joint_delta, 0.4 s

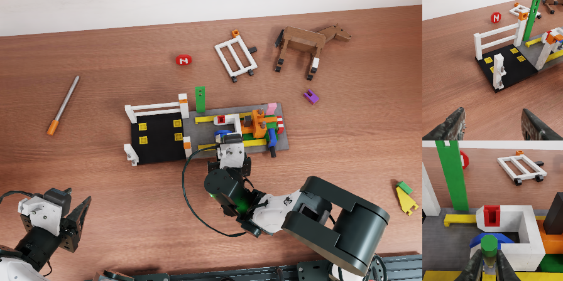R joints 53 111 35 47 48 23, 333 -7 78, 94 3 -34, 3 -100 1, 9. L joints 66 61 44 -79 64 97, 190 308 218, 80 -40 -45, -44 -90 1, 40. Camera 49 61 910, 33 -4 -94, -8 -100 1

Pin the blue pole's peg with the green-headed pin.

R498500493497487495491
